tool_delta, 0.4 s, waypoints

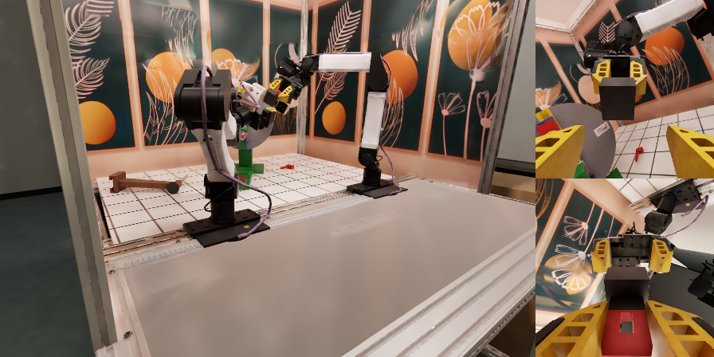R 28 -13 1058, -58 32 -75, 78 47 -41, 29. L -15 22 996, 59 -30 75, 78 46 -42, 69. Camera 328, 0 26 96, 100 0 0

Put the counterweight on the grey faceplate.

R501500500500500500490 L508491519502501502501
